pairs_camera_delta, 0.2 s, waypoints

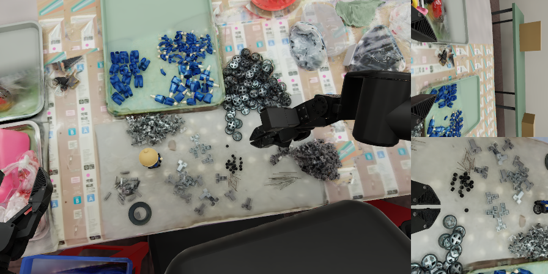R 132 3 821, -49 29 82, -19 -96 22, 7. L -345 63 585, -2 -82 57, 100 -2 0, 78. Camera 853, 0 -22 -97

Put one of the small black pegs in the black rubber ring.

R: position x=-18 y=+8 z=-17 rotation rx=+0.4 ry=-0.5 rz=-0.3 grip=-7 | L: position x=+0 y=+0 z=+0 rotation rx=+0.0 ry=+0.0 rz=+0.1 grip=+1
